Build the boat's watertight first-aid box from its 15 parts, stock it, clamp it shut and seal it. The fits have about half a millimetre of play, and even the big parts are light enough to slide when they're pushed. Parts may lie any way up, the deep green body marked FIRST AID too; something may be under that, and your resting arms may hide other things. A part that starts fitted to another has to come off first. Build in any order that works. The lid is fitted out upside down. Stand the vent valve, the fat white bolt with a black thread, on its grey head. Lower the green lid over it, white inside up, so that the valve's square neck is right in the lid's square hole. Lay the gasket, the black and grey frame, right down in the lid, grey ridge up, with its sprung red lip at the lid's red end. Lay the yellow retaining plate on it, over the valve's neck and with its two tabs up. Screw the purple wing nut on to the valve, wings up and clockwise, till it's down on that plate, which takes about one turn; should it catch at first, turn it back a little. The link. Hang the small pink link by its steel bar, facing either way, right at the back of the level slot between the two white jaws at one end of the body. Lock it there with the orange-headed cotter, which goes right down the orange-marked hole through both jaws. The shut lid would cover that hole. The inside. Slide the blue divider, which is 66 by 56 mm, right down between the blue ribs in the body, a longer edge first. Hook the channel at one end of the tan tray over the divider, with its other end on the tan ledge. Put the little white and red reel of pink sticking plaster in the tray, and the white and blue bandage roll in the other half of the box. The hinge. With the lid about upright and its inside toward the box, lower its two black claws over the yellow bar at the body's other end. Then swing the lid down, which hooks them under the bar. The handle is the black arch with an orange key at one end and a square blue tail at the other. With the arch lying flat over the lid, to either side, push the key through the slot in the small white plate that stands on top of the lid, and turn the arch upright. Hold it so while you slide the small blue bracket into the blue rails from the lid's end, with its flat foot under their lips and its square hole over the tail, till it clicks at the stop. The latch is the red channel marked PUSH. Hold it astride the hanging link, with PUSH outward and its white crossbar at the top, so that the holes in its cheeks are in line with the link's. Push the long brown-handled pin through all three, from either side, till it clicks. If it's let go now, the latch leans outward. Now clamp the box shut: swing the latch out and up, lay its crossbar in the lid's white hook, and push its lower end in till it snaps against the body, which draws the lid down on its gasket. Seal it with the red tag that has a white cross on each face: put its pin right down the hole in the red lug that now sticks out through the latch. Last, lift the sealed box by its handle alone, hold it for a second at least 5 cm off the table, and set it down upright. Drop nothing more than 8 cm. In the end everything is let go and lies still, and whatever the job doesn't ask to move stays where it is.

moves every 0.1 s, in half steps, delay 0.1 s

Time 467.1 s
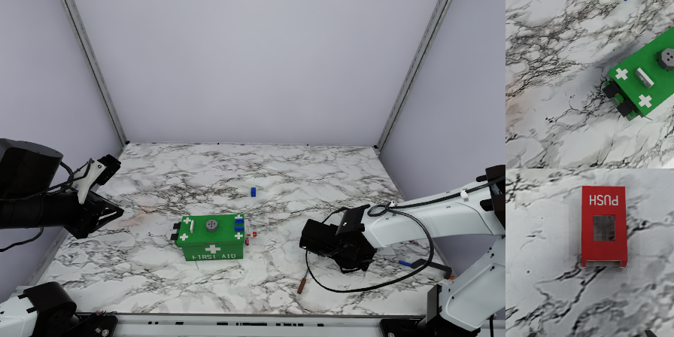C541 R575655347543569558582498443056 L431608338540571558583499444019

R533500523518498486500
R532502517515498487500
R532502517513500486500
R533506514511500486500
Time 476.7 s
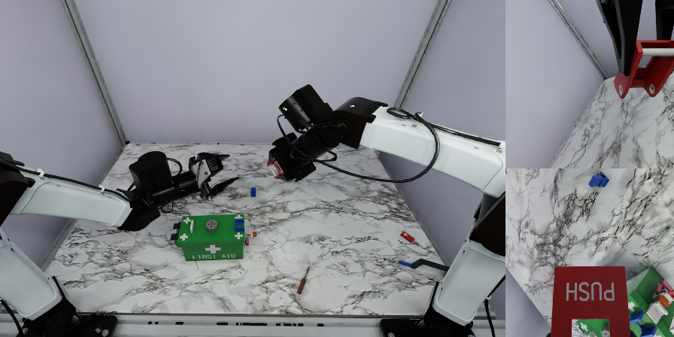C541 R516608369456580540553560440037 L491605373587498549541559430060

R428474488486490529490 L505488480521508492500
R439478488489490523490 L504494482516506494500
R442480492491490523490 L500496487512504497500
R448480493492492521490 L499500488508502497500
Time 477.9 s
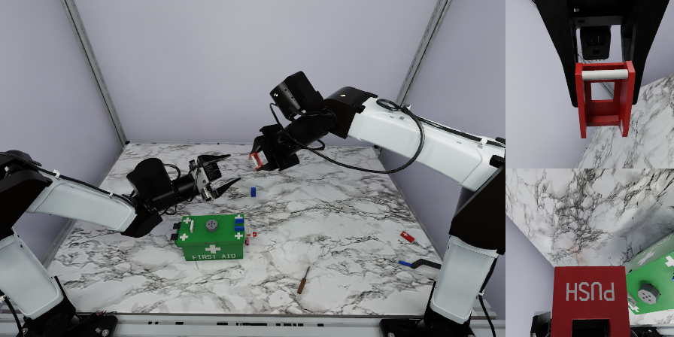C541 R505602369442575532544562435037 L492603370589488545541565436060

R464490496500492513490
R467492495498492513490
R469492496498492513490
R471492495499492511490
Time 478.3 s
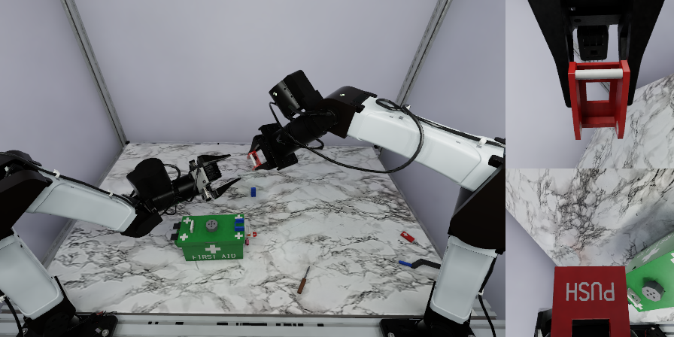C541 R504601368441574532543563435037 L492603370589488545541565436060

R479494497501494507490
R487492498502496505490
R496492500
R499496502
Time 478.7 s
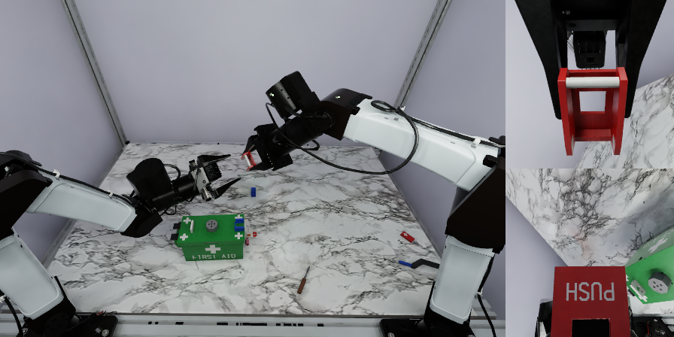C541 R500601368437572530543564437037 L492603370589488545541565436060

hold
R504498502
R504500502
R504500502
R504500502
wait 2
R504502502
R504502502
R504502502 L514500509498498504500
L527502517497496507500
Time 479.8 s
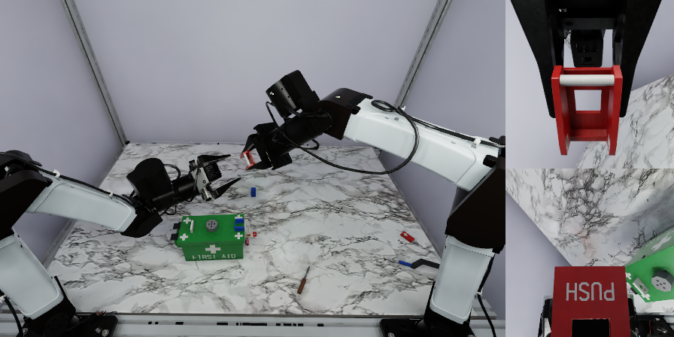C541 R500600368436571530543565437037 L492603370589488545541565436060

L527500517497496507500
L529484523
L525474523503494499500
L520472523504494497500
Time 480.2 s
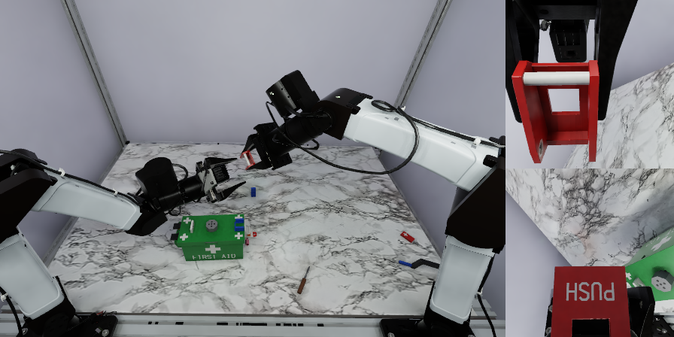C541 R500600368436571530543565437037 L496606370589494544537565434060

L521474521504494495500
L519474520504494495500
L521472521504496495500
R496498494 L522470519504496495500
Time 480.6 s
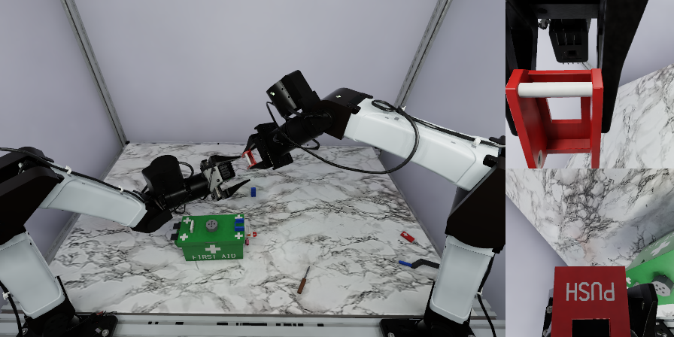C541 R501600369438572532542565437037 L499606372589494546538565434060

R493498492 L523468518504498495500
R490498489 L524466516505498494500
R489498486496494503490 L522466515505500494500
R486496482496494505490 L519466511505500494500
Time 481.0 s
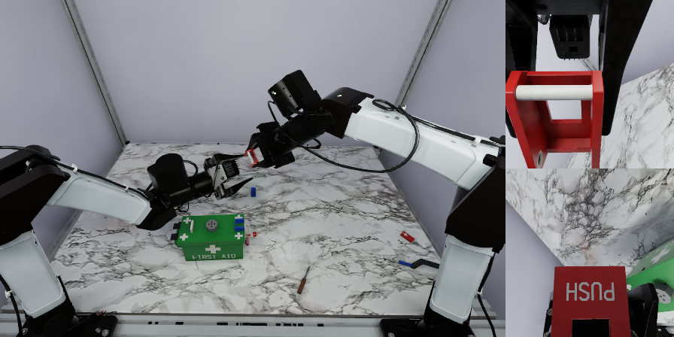C541 R503601371440572534542565436037 L500606374588495546538565434060

R484496481496492505490 L516464508505500494500
R483496481496492505490 L513466506505500494500
R483498481496492505490 L513466506505500494500
R484498483496492505490 L513466506505500494500
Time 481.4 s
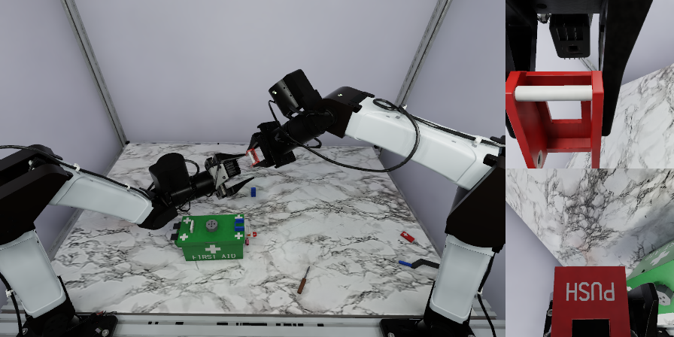C541 R503601371440572534542565436037 L501606374589495546538565434060

R484498483497492505490 L512466508505500494500
R484498483496492505490 L512468508505500494500
R484500483496492505490 L513470506504500495500
R484500483496492505490 L511470505505500494500
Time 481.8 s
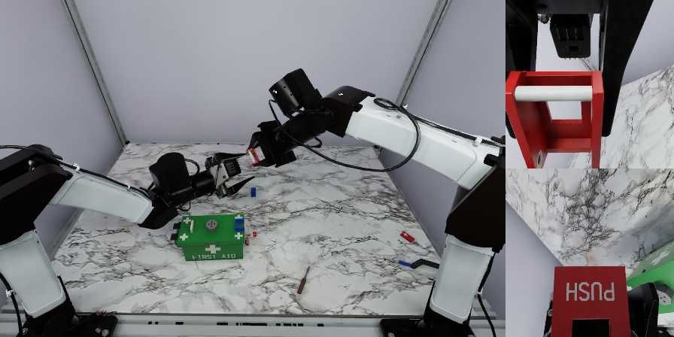C541 R503600371440572534542565436037 L501605374588494546539565434060

R482502482496492505490 L511470505504500495500
R483502481496492505490 L511472505504500495500
R483502481496492505490 L511472505504500495500
R483502481496492505490 L511472505504500495500
R482502482496492505490 L511472505504500495500
R483502481496492505490 L511472505504500495500
R483502481496492505490 L511472505504500495500
R483502481496492505490 L511472505504500495500
R483502481496492505490 L511472505504500495500
R483502481496492505490 L514468507504500495500
R483502481496492505490 L518464509504500495500
R483502481496492505490 L518464509505500494500
R481502480496492505490 L516464508505500494500
